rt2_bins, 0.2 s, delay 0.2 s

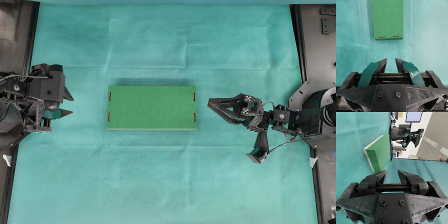R 7 -120 107, 25 96 -14, 0 14 99, 38. L 1 253 107, -1 -42 -91, -100 0 1, 28. Camera -130 9 684, 20 -2 -98, 1 -100 2

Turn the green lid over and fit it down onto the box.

0 128 128 128 128 128 128 127 128 128 128 128 128 128 161
